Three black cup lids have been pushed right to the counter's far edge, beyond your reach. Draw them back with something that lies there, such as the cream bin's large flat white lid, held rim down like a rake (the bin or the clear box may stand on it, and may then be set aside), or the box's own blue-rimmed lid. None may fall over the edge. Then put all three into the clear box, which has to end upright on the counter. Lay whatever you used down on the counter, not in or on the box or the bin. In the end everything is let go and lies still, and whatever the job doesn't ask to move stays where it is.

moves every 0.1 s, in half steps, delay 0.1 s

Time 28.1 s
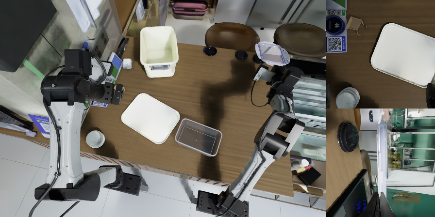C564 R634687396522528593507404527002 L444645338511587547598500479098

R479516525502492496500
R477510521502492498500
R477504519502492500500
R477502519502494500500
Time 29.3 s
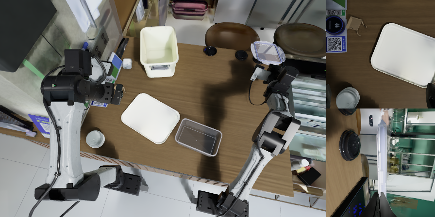C564 R631689399519528594504404528002 L444645338511587547598500479098

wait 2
R502502498
R502502498
hold
R502504498
R502504498
R500506500496502502500
R498510500492504502500
R496516502484508505500
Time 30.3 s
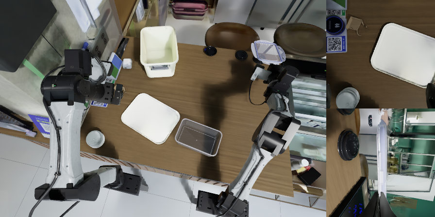C564 R631690399519529594505404529002 L444645338511587547598500479098

R492518506478512505500
R488514507476512503500
R486514505476512503500
R490512490476510503500
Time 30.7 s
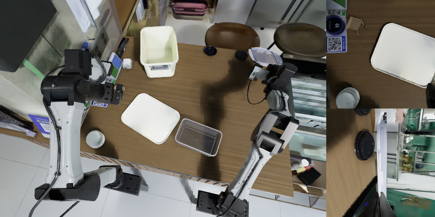C564 R629693399520544588511410542002 L444645338511587547598500479098

R493510476476510501500
R492506460474508503500
R490488450476504501500
R483458439478502499500
